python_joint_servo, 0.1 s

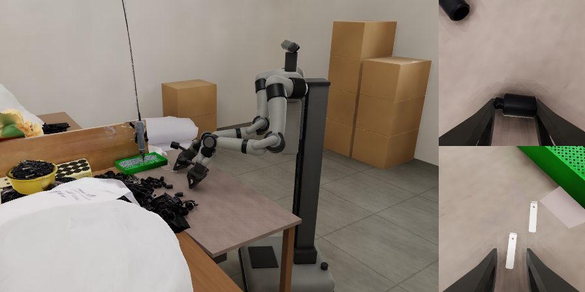R joints 16 -34 -9 -86 -29 41 12, 606 -2 21, 70 -6 -71, -8 -100 1, 28. L joints -7 35 -18 -107 19 68 -15, 513 198 15, 32 -19 -93, -47 -88 2, 38. Torso joints 645. Base. Camera 472 1869 822, -5 -94 -34, -100 5 0
right.servo_j([0.271, -0.600, -0.152, -1.496, -0.503, 0.711, 0.214])
right.gripper.move(0.028)
left.servo_j([-0.117, 0.608, -0.318, -1.873, 0.338, 1.195, -0.262])
left.gripper.move(0.038)
torso.move(0.645)
base.move(0.000, 0.000, 0.000)

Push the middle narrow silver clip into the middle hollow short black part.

right.gripper.move(0.029)
left.servo_j([-0.186, 0.696, -0.412, -1.853, 0.299, 1.100, -0.395])
left.gripper.move(0.028)
